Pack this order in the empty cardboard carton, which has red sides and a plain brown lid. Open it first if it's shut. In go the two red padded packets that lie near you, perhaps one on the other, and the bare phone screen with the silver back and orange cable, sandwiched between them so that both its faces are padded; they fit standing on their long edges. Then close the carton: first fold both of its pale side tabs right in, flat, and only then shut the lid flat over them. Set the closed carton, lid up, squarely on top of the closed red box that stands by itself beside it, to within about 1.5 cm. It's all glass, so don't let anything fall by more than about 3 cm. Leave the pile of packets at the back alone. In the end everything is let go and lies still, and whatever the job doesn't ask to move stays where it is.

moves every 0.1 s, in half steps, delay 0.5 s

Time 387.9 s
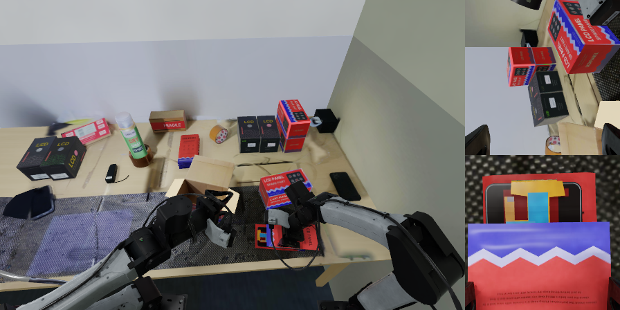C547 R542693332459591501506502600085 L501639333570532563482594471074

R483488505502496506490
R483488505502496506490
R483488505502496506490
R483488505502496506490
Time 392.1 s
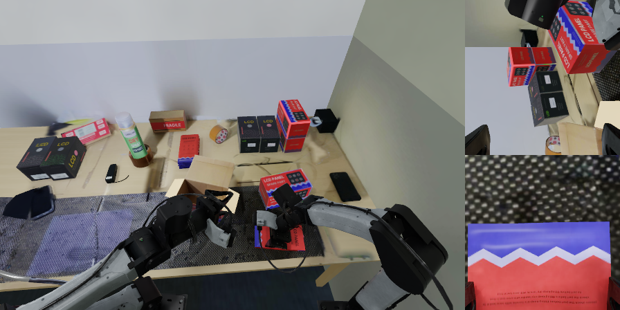C547 R533695333455589501505501600085 L501639333570532563482594471074

R510512499500502492500
R510510499500502494500
R509492502503502495500
R509472502505502496500
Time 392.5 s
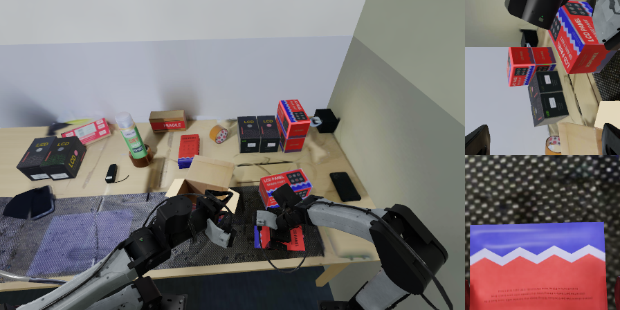C547 R533695333455589501505501600097 L501639333570532563482594471074

R519448503507502496500
R529428509509504495500
R572434489515504494500
R611450467518502491500
R634454453520500490500
R633460449520496490500
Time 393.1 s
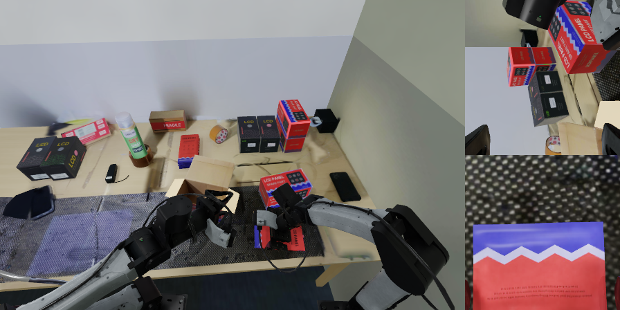C547 R533692332455589501505501600097 L501639333570532563482594471074

R608480464522494490500
R588502474520494490500
R549540482507494488500
R520562488496494486500
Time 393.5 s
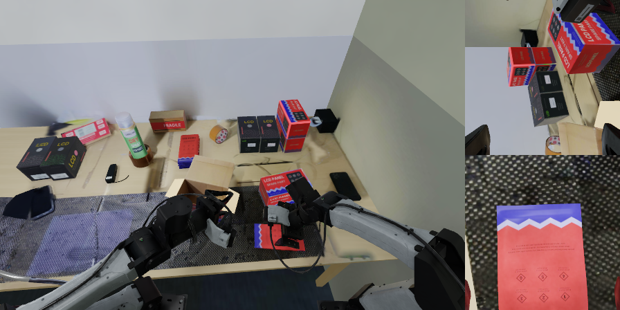C547 R545678329454588510508493599097 L501639333570532563482594471074

R507554494495496489500
R511536493495498489500
R514526490495500491500
R514524492495500491500
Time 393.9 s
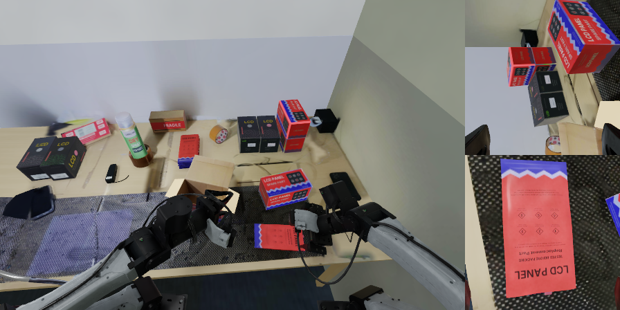C547 R559672326455586522508479598097 L501639333570532563482594471074

R514526490495500491500
R514526490495500491500
R514526490495500491500
R514524490495500491500
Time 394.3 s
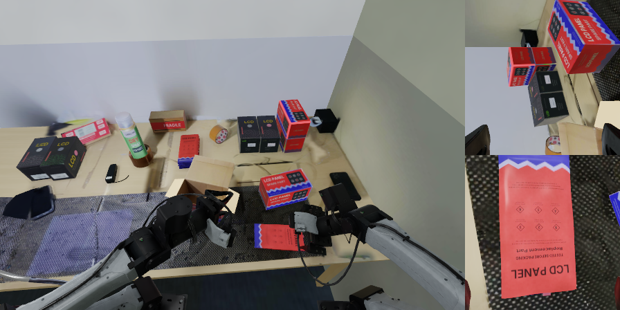C547 R558675327455587522506479598097 L501639333570532563482594471074

R514524490495500491500
R512524491495500491500
R512524491496500493500
R510524491496500493500
R509524489494500493500
R510522491494500493500
R509522489496500493500
R510520491496500493500
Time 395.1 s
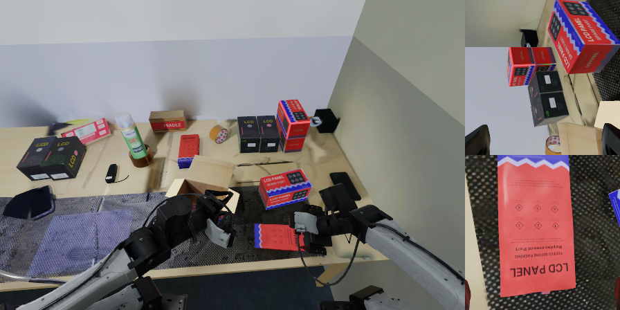C547 R558675327456587522506479597097 L501639333570532563482594471074

R510520491496500493500
R510520491496500495500
R510520491496500495500
R509520489496500495500
R509520489496500495500
R509520489496500495500
R510518491496500495500
R510518491496500495500
R509514494
R509512494
R509512494
R507510496
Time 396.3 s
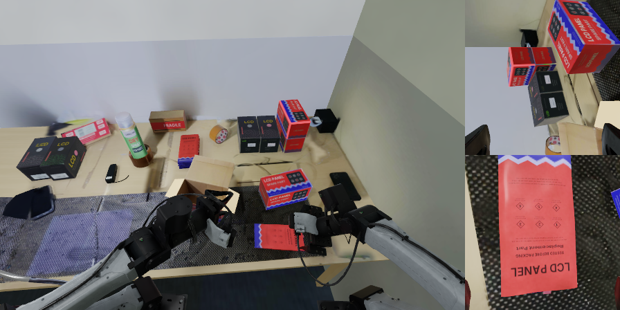C547 R558676327456587521506479598097 L501639333570532563482594471074

R505508496
R505508496
R505508496
R505508496
